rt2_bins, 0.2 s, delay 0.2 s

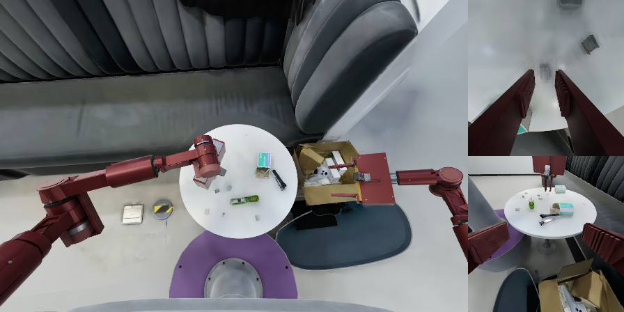R 405 -353 127, 7 88 -47, 100 -8 1, 92. L 454 82 34, 0 0 -100, -93 37 0, 23. Base. Head 0 69. Camera 225 0 824, 36 0 -93, 1 -100 0

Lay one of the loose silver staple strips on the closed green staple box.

0 128 128 128 128 128 128 0 128 128 127 128 128 131 190 128 128 128 128 128
